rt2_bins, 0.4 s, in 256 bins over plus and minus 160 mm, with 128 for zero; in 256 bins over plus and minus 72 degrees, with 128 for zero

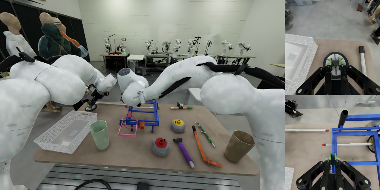R 594 103 108, 44 1 -90, 1 -100 -1, 8. L 629 463 56, -15 66 -74, 98 19 -3, 25. Camera -102 -27 571, 88 4 -47, 6 -100 1

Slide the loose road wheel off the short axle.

0 128 128 128 128 128 128 255 127 137 122 131 127 128 255
